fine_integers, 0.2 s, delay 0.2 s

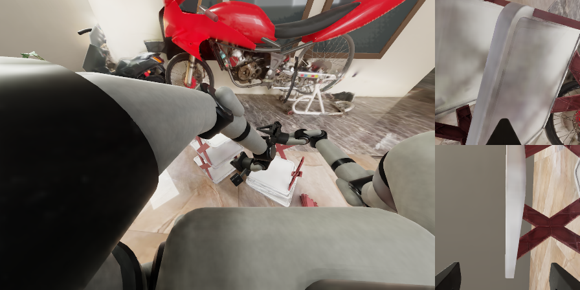R 549 -139 338, 33 95 -1, 0 -1 -100, 53. L 456 -15 223, 53 61 -59, 24 56 79, 0. Base. Camera 63 59 751, 70 0 -71, 0 -100 0
54883,-13915,33755,-15647,2586,-2644,5312,45600,-1475,22337,6465,24131,11433,0,0,0,0

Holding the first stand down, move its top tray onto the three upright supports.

55434,-12187,33462,-15514,2620,-2594,5355,45521,-1420,22232,6484,24160,11430,0,0,0,-6
